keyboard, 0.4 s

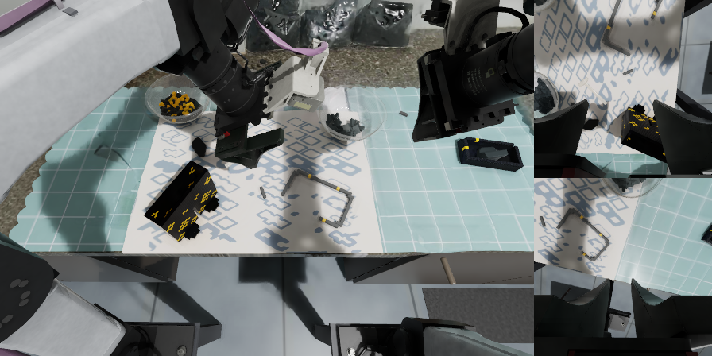R 227 306 237, -12 89 45, 96 0 26, 28. L -23 363 261, 51 86 -2, -6 1 -100, 86. Camera 550, -1 89 46, 100 1 0

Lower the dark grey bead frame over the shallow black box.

R> a25 f41 w10 q10 L> a56 r18 s9 q8
